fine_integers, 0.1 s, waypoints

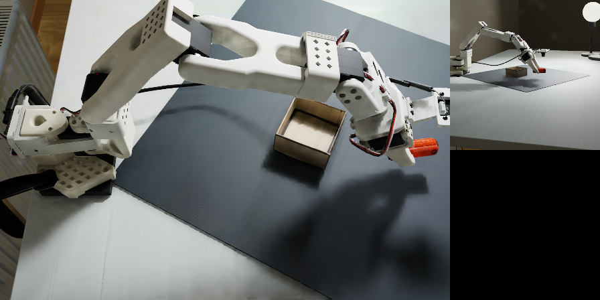R 350 -20 38, 60 0 -80, 7 100 6, 20. Camera 151 -281 476, 0 52 -85, 100 -1 0
34997,-2004,3822,1154,24915,378,2003

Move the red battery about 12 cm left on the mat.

35011,-1830,4041,1157,24949,378,0
